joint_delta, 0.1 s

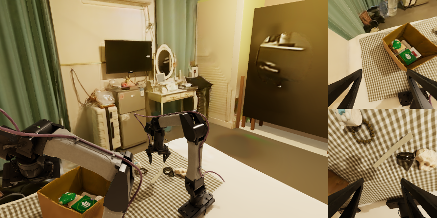R joints -3 91 70 -66 -3 22, 285 -236 129, 4 5 -100, -43 -90 -7, 76. L joints 45 73 100 -88 30 54, 230 340 361, 65 -6 -76, -25 -96 -13, 89. Camera -439 409 772, 68 -66 -32, -69 -72 0

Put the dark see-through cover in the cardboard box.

R445512472517510429499 L500500500500500500501
